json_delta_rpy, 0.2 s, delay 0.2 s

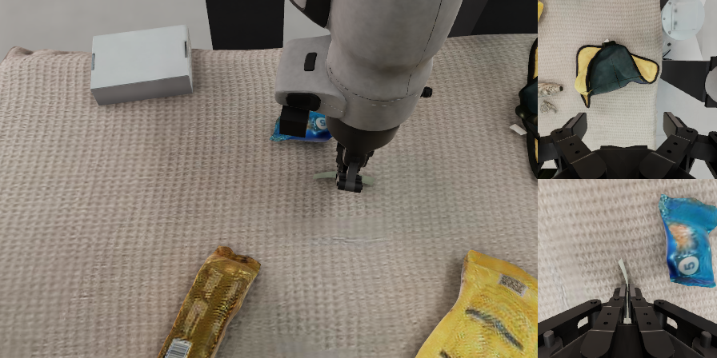R 462 -111 25, 0 0 -100, -98 19 0, 2. L 331 241 309, 1 0 -100, -100 0 -1, 85. Camera 740 -206 549, -45 0 -89, 0 100 0

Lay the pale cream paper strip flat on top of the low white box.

{"right": {"position": {"x": -4.9, "y": -8.3, "z": 28.3}, "grip": 0.00}}
